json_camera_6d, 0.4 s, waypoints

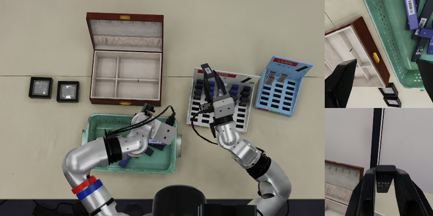R 123 -84 1133, -28 -96 4, 96 -28 -1, 19. L -50 39 1246, -1 -4 100, -42 91 3, 69. Camera 1367, 0 -28 -96
{"right": {"position": [0.123, -0.084, 1.133], "rotation": [-0.019, -0.035, -0.999, 0.960, -0.281, -0.008], "gripper": 0.019}, "left": {"position": [-0.050, 0.039, 1.246], "rotation": [0.908, 0.419, 0.022, -0.420, 0.907, 0.034], "gripper": 0.069}}

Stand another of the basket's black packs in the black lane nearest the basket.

{"right": {"position": [0.112, -0.057, 1.210], "rotation": [0.005, -0.479, -0.878, 1.000, 0.014, -0.002], "gripper": 0.006}, "left": {"position": [-0.076, 0.079, 1.258], "rotation": [0.935, 0.103, -0.340, -0.185, 0.958, -0.219], "gripper": 0.070}}
